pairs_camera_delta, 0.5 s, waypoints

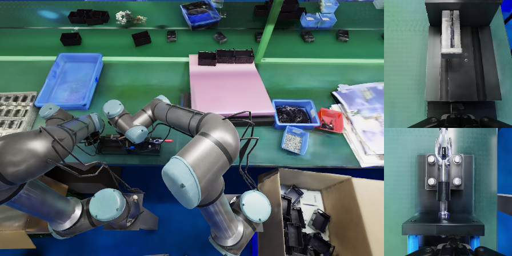R -306 73 1055, 0 49 87, -1 87 -49, 0. L -495 69 1104, 35 46 82, -3 88 -48, 0. Camera 1039, 0 -49 -87

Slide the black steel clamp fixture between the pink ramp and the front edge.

R: position x=+8 y=-2 z=-3 rotation rx=+0.1 ry=+0.0 rz=+0.0 | L: position x=+9 y=+0 z=+0 rotation rx=+0.0 ry=-0.1 rz=+0.1 grip=+1
